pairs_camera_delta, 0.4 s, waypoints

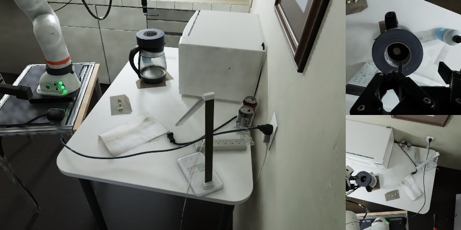R -145 -550 1289, 1 76 65, -8 -65 76, 68. Camera 795, 0 -76 -64

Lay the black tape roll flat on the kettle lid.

position x=-9 y=-11 z=-2 rotation rx=+1.0 ry=-1.1 rz=+0.5 grip=+1
